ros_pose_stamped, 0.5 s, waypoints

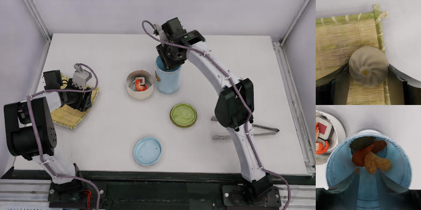R 473 -13 134, 45 28 -85, 52 -85 0, 23. L 368 334 33, 60 -35 -72, -49 -87 1, 50. Camera -175 13 945, 50 2 -87, 2 -100 0
right_pose: {position: {x: 0.4730, y: -0.0134, z: 0.1343}, orientation: {x: -0.925, y: -0.260, z: -0.266, w: 0.077}}
right_gripper: {position: 0.0229}
left_pose: {position: {x: 0.3684, y: 0.3335, z: 0.0335}, orientation: {x: 0.896, y: -0.234, z: 0.363, w: 0.101}}
left_gripper: {position: 0.0497}

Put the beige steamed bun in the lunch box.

right_pose: {position: {x: 0.4734, y: -0.0135, z: 0.1511}, orientation: {x: -0.919, y: -0.259, z: -0.286, w: 0.082}}
right_gripper: {position: 0.0220}
left_pose: {position: {x: 0.3692, y: 0.3349, z: 0.0427}, orientation: {x: 0.896, y: -0.236, z: 0.363, w: 0.097}}
left_gripper: {position: 0.0466}
